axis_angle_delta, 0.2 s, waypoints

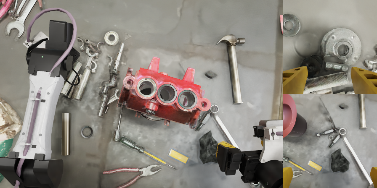R 272 -269 314, 45 2 -89, 2 -100 -1, 94. L 537 223 84, 27 29 -92, 76 -65 2, 55. Camera 349 9 808, 9 -8 -99, -2 -100 7

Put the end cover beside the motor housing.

right position: 0.0 0.0 0.0
left position: 0.3 -1.5 -3.4; rotation: -0.21 0.74 -0.63 6.6; gripper: 6.2
